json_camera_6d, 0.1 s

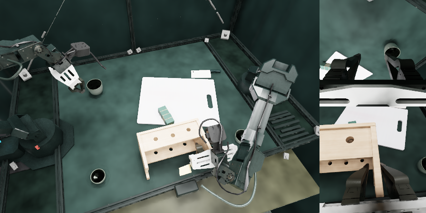R 148 132 691, -22 -28 93, 96 -21 17, 29. L -297 -76 714, 19 42 89, -69 -58 42, 55. Camera 705, 1 -59 -81
{"right": {"position": [0.148, 0.132, 0.691], "rotation": [-0.147, -0.939, -0.312, 0.964, -0.207, 0.169], "gripper": 0.029}, "left": {"position": [-0.297, -0.076, 0.714], "rotation": [-0.695, 0.696, -0.181, -0.694, -0.583, 0.424], "gripper": 0.055}}

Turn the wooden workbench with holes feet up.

{"right": {"position": [0.149, 0.130, 0.689], "rotation": [-0.147, -0.936, -0.320, 0.963, -0.209, 0.170], "gripper": 0.000}, "left": {"position": [-0.296, -0.075, 0.714], "rotation": [-0.694, 0.697, -0.183, -0.695, -0.581, 0.424], "gripper": 0.055}}
